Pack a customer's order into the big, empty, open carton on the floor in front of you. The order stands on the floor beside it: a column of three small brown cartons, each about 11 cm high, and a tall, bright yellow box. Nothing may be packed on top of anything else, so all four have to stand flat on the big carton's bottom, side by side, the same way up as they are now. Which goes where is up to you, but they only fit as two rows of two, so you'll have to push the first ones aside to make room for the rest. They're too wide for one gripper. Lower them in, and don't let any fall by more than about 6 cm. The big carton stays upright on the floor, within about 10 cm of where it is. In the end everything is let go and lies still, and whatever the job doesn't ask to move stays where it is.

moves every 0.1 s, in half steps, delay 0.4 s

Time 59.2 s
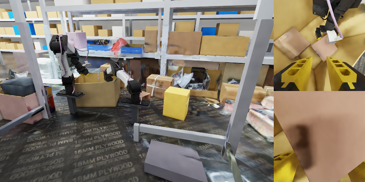C522 R417653584465588467420490559094 L385600582549585520567478429035

R499492482491498498500
R499494482491498498500
R497496482492498500500
R496502485494498502500
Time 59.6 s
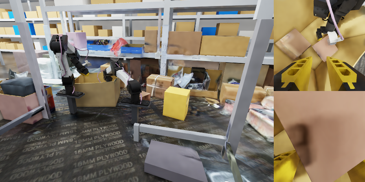C522 R418652584467589468419491558094 L385599583549585520567479429035

R497504488
R497506488
R497504490
R497504490
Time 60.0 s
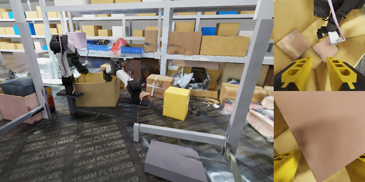C522 R418651583468589467419493558094 L385599584549585521567479429035

R497504490
R497506490
R498506494
R501506496
R501506498
R501506498
R501506498
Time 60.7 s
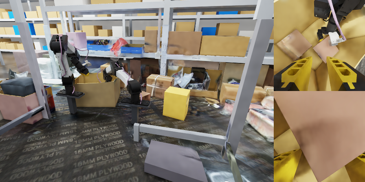C522 R417651582467588466419493558094 L385599584548585521567479429035

R502506499
R502506499
R501504502
R501504502
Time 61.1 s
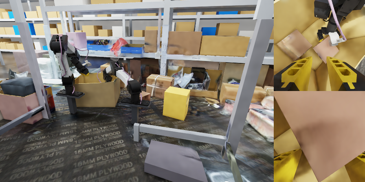C522 R417651582467588465419493558094 L385599584548585521567479429035

R501504502
R501504502
R485502512501512502484 L496492501500494500500
R469498523502524506484 L495484503498488499500
R464498514495534503490 L491478505499484496500
R462500506488538503500 L491472505499484496500
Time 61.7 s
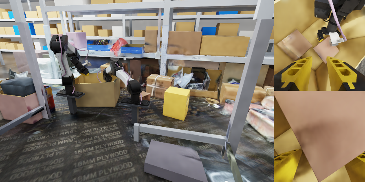C522 R417651582467588465419493558094 L385599584548585521567479429035

R445498502489538505500 L492470502500484494500
R429496498492538508500 L494466502500484494500
R411490515500538516482 L496466501502486493500
R400482537508540523482 L498464501502486493500
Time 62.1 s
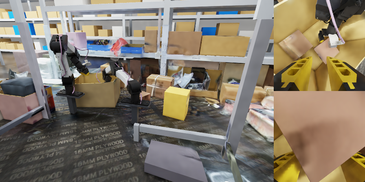C522 R415651582465587466423494564079 L385598585548585522570479431035

R403474549512534524489 L500470500500490494500
R390470552514534529472 L502468499502490491500
R383468556515538531473 L502466499502490491500
R378464553511540534474 L504460499503490489500
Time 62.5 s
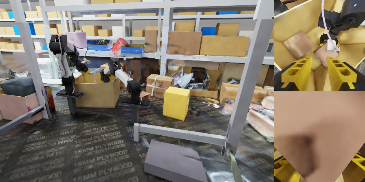C522 R409652579462586466433500574068 L384594586547584527574479436035

R374462546509540535488 L508456500505490488500
R390464540505536534493 L516456500505494488500
R407468533500534531500 L522458498505498488500
R440472539499532527500 L526460497503500489500
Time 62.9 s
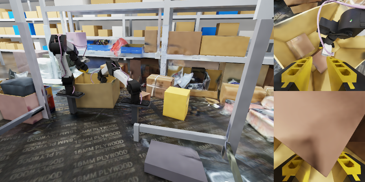C522 R400652579457586472443498582036 L383591587547583530576479439035

R467476546496532524500 L528460497503502489500
R488478547498528517500 L526466495504504491500
R500478546499526511500 L522470496504504491500
R508480545500522506500 L519476495502502491500
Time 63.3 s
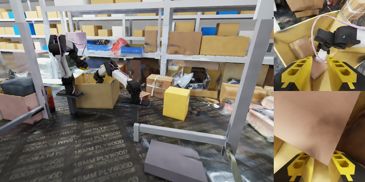C522 R391651579451584478455497589027 L384585588548581534578479441035

R514482546499522504500 L517480495502502493500
R521482546499522502500 L515480496502502493500
R523484546500520500500 L513482494502502493500
R517484541502518501500 L509484495503502495500
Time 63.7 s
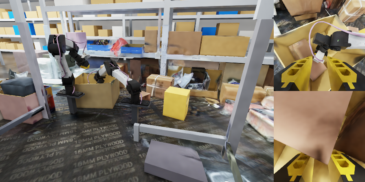C522 R391652579448582478463502593027 L387582588550579535577478440035

R510482537504514501500 L509488495503504495500
R505484534504512501500 L507490496503504495500
R499484529504512501500 L507492496503506497500
R500484531504512501500 L505494497503504497500
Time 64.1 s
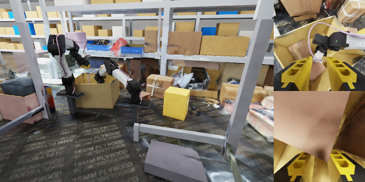C522 R392652579448582477465504594027 L388581588551579534577477440035

R500484531504512501500 L506494498
R500484531504512501500 L506494498
R500484531504512501500 L504494499
R500484531504512501500 L503494497
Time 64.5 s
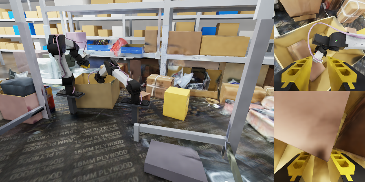C522 R392652579448582477466504594027 L388581588551579534576477440035

R500484531506510500500 L504494499
R499484529507508502500 L504494499
R499484529509506502500 L501496498
R498486530509504504500
R498486530509502504500
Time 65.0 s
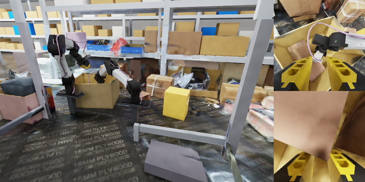C522 R392652579448583477468506594027 L388581588552578534576476439035

R497486528510502506500
R495488526510502506500
R495494520510500506500
R494494518510500506500
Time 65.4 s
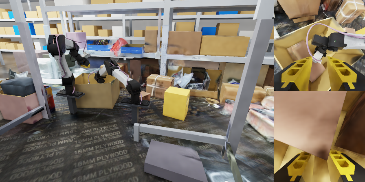C522 R392652578449583477469507595027 L389580588553578535575477438035

R496494516507500504500
R499494511
R499498504
hold
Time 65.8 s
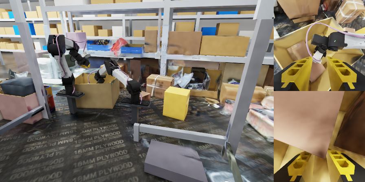C522 R392651579449583478470506595027 L389580588553577535575477438035

hold
hold
hold
R521480509496504501500 L504502501499504502500
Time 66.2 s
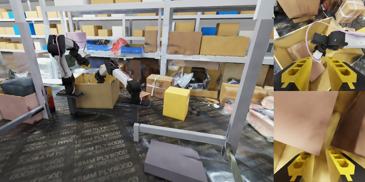C522 R392650581448583481470503595027 L389580588553578534575477438035

R538460519490508503500 L508504500497506505500
R541458522490510503500 L506504500497506505500
R545444523489510505500 L509506504498508507500
R546440510487508506500 L510508506498508509500
R541446497485506504500 L510508506496508509500
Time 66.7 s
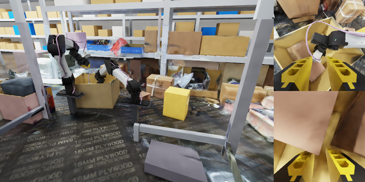C522 R393650582447583481471503596027 L389580588553578534574477437035

R543442497485504506500 L512504507499510511500
R546440500488504507500 L514502507501510510500
R554440502486506508500 L518502506501512510500
R539458498488504507500 L512504505500508508500
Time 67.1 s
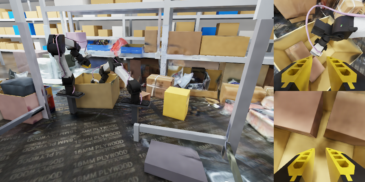C522 R401640589445582485478503597027 L391580587554578531572477434035

R539458498490504509500 L515504510502508508500
R542456495490504509500 L520504511504510507500
R550448495490506509500 L529502515506514507500
R534454495492504508500 L519502518505510505500
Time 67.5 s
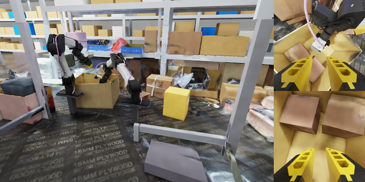C522 R408630592443581486482504598027 L395580587554580528568479430035

R542452501494504508500 L525502522508512506500
R545452498494504508500 L531504523508514506500
R557452495492506508500 L543504522508518506500
R541462491491504506500 L530504521507512504500
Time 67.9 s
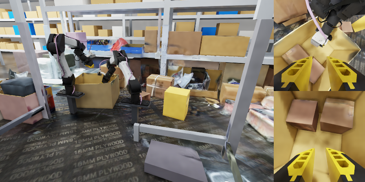C522 R415623594440579488486504599027 L399580587555580524563479425035

R546460494494504508500 L532506520507514504500
R550462493494504508500 L538508519507516504500
R561460490494506508500 L553510519508520506500
R545468490494504508500 L538510519507514504500
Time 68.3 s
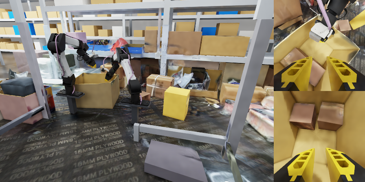C522 R424614597438578492490502599027 L405580587556581520556481420035

R552470492495504505500 L540512518509514504500
R557476489497504505500 L546514517509516504500
R569478486495506503500 L558516518510520506500
R550484485495504503500 L546512517507516504500
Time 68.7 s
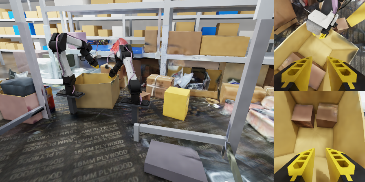C522 R433608599437577496494500600027 L411582587557581514548481415035

R558488491497504503500 L546514519509514504500
R562498485496504501500 L550518518509516504500
R576506482495506497500 L562524515510520506500
R556506485496504499500 L549520514507516504500
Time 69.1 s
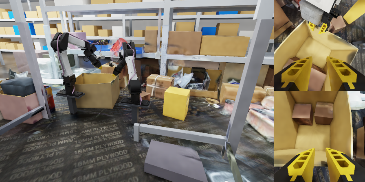C522 R443603599437577501499498600027 L419584587557581509539482410035

R561510488497504497500 L549520514509514504500
R566516484498504494500 L556522514511514503500
R578524481498506492500 L568528513511518503500
R560520486498504494500 L555524512509514504500
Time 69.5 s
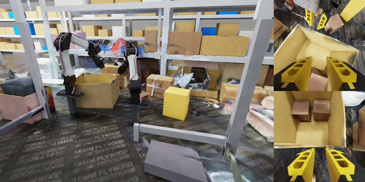C522 R455601599437578505503496600027 L427586586557582504530483406035

R566522491500504494500 L555526512511514503500
R567526488500504494500 L559528511511514503500
R576534484500504492500 L572534508511518503500
R558528486500504494500 L558530507511514503500
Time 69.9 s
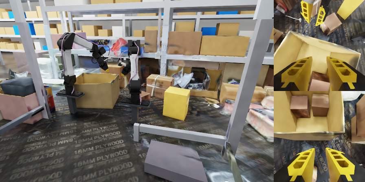C522 R466602598439579507507496600027 L436589585557582499521485403035

R561530488500504494500 L556532508511512503500
R562532484500502492500 L558534507513512501500
R571538479500502492500 L572542506513514501500
R557532481500502494500 L557538503511512501500
